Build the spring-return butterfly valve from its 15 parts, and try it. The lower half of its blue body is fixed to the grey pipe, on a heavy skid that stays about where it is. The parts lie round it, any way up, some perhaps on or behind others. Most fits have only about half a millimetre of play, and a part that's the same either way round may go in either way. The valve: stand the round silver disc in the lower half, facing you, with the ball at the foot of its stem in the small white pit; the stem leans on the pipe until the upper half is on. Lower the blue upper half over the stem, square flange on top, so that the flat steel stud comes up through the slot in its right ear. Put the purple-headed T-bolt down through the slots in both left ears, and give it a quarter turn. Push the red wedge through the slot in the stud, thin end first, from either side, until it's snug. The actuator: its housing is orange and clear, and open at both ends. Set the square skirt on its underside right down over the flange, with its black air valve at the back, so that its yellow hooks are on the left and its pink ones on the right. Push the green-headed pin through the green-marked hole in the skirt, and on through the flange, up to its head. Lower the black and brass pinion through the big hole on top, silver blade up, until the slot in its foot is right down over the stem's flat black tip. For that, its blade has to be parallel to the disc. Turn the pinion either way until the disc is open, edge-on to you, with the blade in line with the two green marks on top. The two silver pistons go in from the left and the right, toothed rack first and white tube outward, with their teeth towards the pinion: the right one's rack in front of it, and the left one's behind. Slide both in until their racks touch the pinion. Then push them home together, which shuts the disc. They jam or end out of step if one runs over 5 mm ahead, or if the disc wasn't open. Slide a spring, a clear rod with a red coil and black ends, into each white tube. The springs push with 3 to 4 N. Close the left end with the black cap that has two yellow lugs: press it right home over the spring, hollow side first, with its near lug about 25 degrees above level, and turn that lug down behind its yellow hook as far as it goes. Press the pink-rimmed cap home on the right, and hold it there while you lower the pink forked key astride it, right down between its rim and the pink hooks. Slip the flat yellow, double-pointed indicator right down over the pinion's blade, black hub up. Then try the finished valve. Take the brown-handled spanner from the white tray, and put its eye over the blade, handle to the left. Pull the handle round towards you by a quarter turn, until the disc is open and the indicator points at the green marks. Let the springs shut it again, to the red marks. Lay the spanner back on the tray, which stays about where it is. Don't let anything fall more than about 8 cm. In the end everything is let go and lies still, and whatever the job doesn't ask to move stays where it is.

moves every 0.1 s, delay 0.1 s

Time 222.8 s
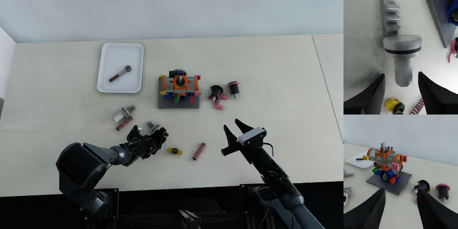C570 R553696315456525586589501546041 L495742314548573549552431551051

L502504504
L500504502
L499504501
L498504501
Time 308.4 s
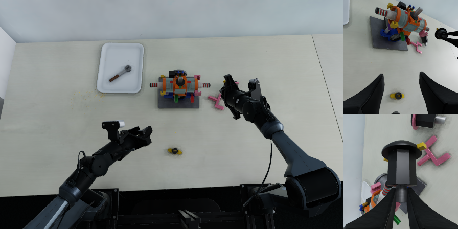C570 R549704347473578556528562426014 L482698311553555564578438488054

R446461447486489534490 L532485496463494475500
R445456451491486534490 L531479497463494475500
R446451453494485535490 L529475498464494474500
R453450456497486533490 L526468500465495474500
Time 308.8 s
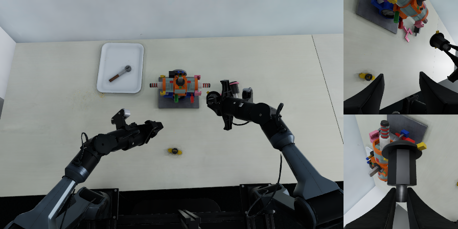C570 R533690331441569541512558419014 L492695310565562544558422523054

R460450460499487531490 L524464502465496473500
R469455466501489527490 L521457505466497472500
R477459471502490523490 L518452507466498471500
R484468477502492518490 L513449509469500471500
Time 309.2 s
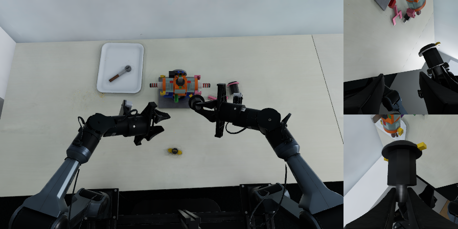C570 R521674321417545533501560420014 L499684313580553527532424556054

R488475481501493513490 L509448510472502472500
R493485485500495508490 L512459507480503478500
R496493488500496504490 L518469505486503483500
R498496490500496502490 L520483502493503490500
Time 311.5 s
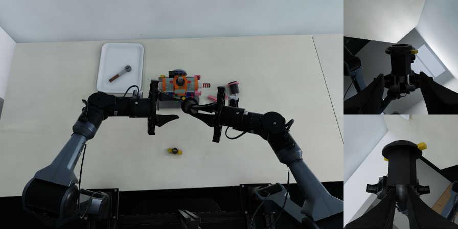C570 R518666315409532527497561421014 L509669318595529512508440579054

L520506503
L518508506
L516507506
L514506506
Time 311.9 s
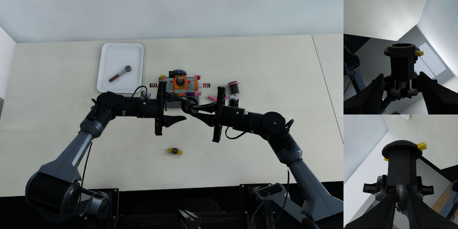C570 R518666315409532527497561421014 L515670318595528510509441580054

L511506506
L509506506
L508505505
L508505505
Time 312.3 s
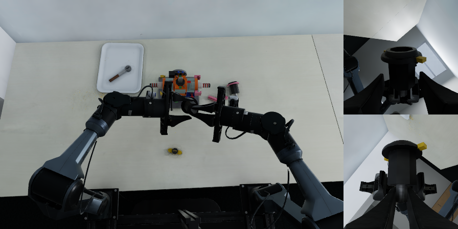C570 R518666315409532527497561421014 L518671319595528510509441580054

L509505505
L507505505
L504504504
L502504504
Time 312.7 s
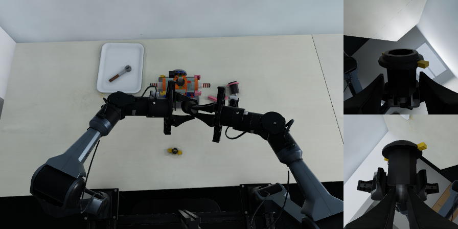C570 R518666315409532527497561421014 L521671319595528510509441580054

L501503504
L501503503
L500503503
L500503503
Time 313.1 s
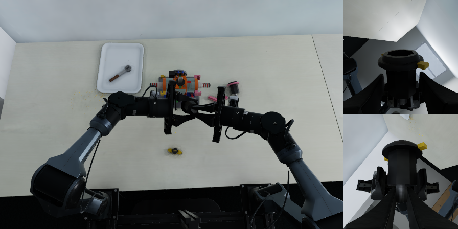C570 R518666315409532527497561421014 L521672319595528511509440580054

L500502502
hold
hold
hold
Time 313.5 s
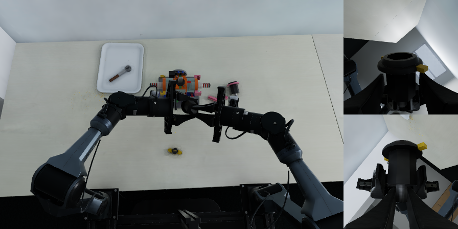C570 R518666315409532527497561421014 L521672320595529511509440579054

hold
L500500500500500499460
L500500500500500499460
L500501500500500499460
L499500500500500500465
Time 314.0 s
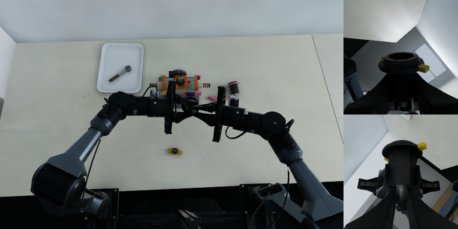C570 R518666316409532528497561421014 L521672320595528511508439579036

L499500500500500500465
L499500500500500500465
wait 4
R499500499500500500516
R499500499500500500516
R504499499499500500513
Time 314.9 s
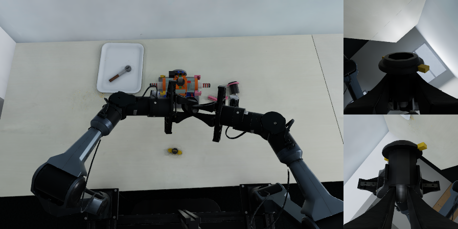C570 R518666316409532528497561421022 L521672320595528511508439579036

R509498498
R515496496
R517496495
R517497495
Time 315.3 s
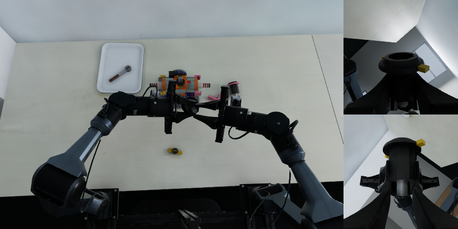C570 R520664315409530527496560420029 L521672320595528511508439579036

R514499496
R512500497
R511500497
R511500497
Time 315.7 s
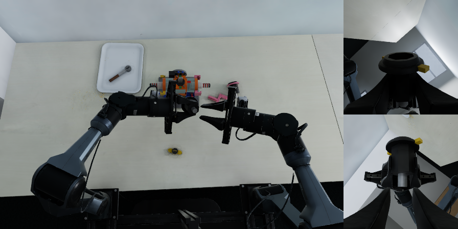C570 R524663313408530527496560420029 L521672320595528511508439579036

R511500497
R510501498
R507502499
R505502500
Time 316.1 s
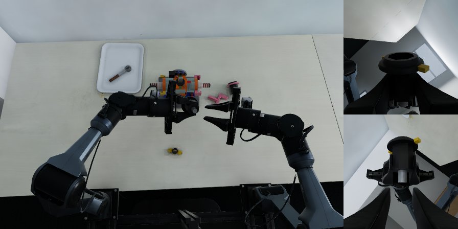C570 R527662312408530527496560420029 L521672320595528511509439579036

R503503500
R503503501
R503503501
R503503501
R502502500
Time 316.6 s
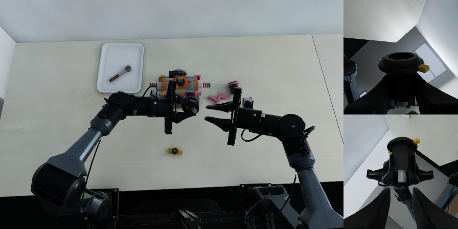C570 R528662312409531527497560420029 L521672320595528511509439579036

hold
hold
hold
hold
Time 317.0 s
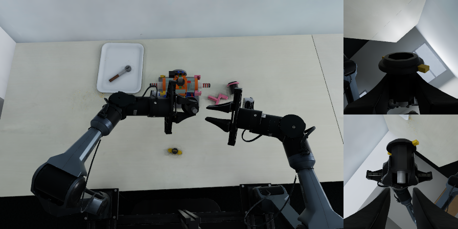C570 R528662312409531527497560420029 L521672320595528511509439579036

R501507498504501495514 L497501497505502502490
R502513495507500490514 L493503494510504504490
R506523492513500482507 L487505489518508508490
R509529490517499477500 L483506485525511510490
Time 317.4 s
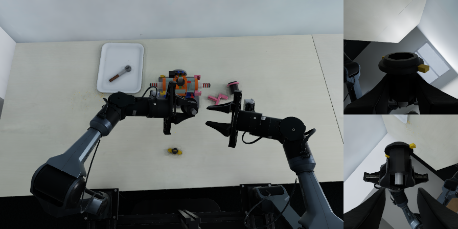C570 R529665311411536528501564423042 L520673319595530510512436575036

R515533489522498472500 L478509482531515513490
R519535489525496469500 L474512480535517515490
R523532491528495467500 L470515480537519517490
R526529493530495467500 L468518482537520519490
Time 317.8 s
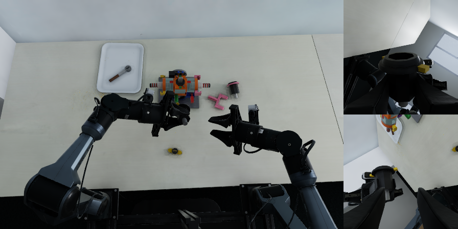C570 R534676306423553535526576441042 L513676313591542506534419547036

R527523497531494467500 L466520488536520520490
R527518500532493468500 L465522494536520520490
R527512502533492469500 L465525507536520521490
R527507504533492470500 L467528517535521522490
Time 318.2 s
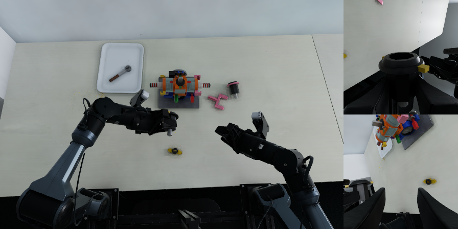C570 R542684303440563549557577471042 L502682308581559506559419503036

R527503507534492470500 L469529531534522523490
R526499510535493470500 L471529542534522523490
R528499519535496469500 L472531551533523524490
R530498526535499469500 L472531556532524524490
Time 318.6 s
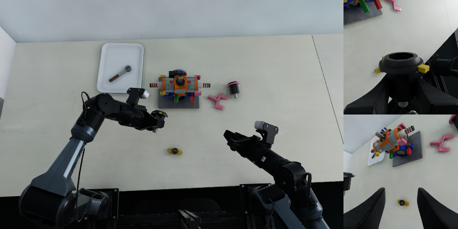C570 R551687304455558568581558503042 L492692315565575509572443461036

R528498534535501471500 L472529559531526525490
R525499537535501472500 L472527560530527525490
R510502530532495477500 L472525559528528525490
R496506521527489481500 L471524559527529525490
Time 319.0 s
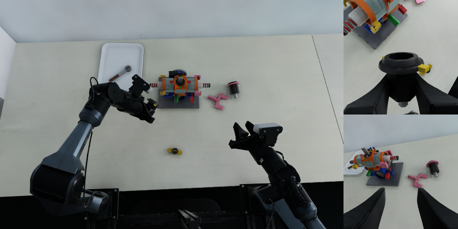C570 R561690314472542587595524519042 L483702330547587516565479427036

R483508509521484486500 L472522558525530525490
R476509500516482491500 L472520558524531526490
R476508495510483495500 L475517555521530525490
R478506493506485498500 L477515552519529524490
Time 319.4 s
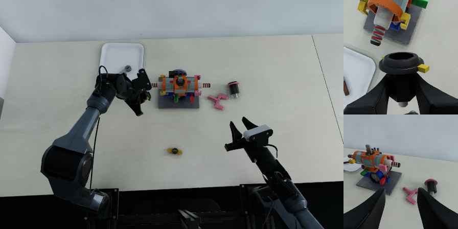C570 R558694316465528589593502536042 L473710346528593524535513407036

R485502495503491500500 L485511544516525520490
R490499497502495501500 L492509537513521517490
R494498500501498502500 L505503525509513510490
R495498501501498502500 L514500516506506505490
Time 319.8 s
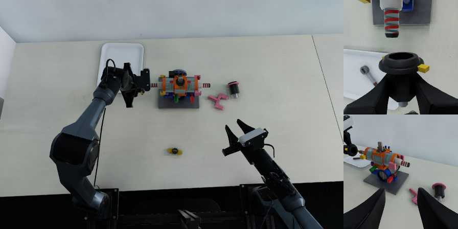C570 R555696315458526587590499544042 L467716357515594529504529404036

R496498501 L516497510505503501490
R496497500501498502500 L511497508504501500490
R497498500 L506497508504500499490
L504497509504499499490
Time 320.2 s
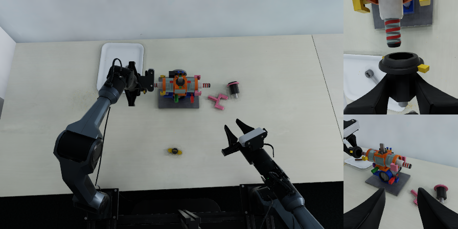C570 R554696315456524587589499545042 L470716358514594530499530405036

L504497509504500499490
L504497508503500499490
L504498507
L503499504
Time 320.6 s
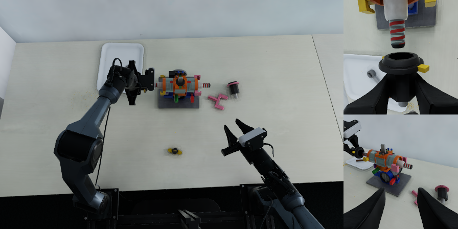C570 R553695315456524586589500545042 L471716360514594532500532405036

L501499502
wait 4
L502501500
L504501499
L506501499
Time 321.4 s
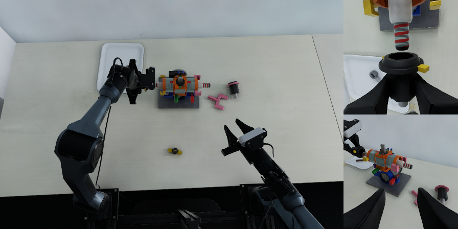C570 R553695315456524587589500545042 L471715361515593533500533406036

L507501499
L507501499
L508501499
L509500499
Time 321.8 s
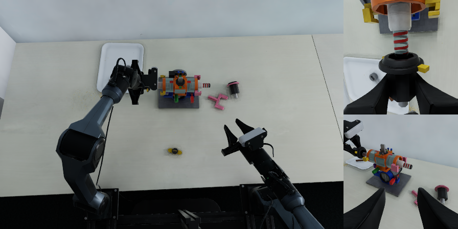C570 R553695315456524587589500545042 L474716360515593533500533406036

L506500500
L506500499
L506500499
L508500499
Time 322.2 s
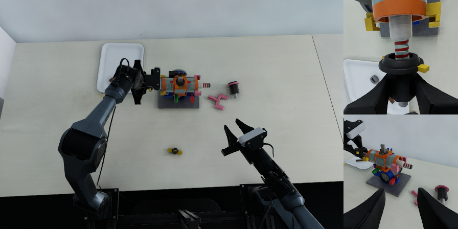C570 R553695315456524587589500545042 L476716361515593533500534406036

L506500498
L506501498
L506501497
L507501497
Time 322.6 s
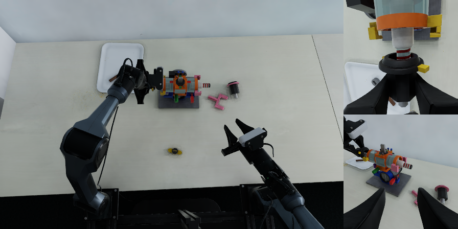C570 R553695315456524587589500545042 L479715361515593534500534406036

L505501497
L505501497
L506501497
L504501497
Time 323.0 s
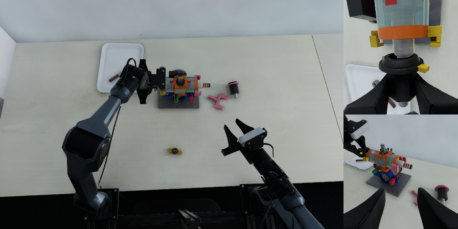C570 R553695315456524587589500545042 L481715361515593534500534406036

L506500497
L509500497
L509500497
L510500497
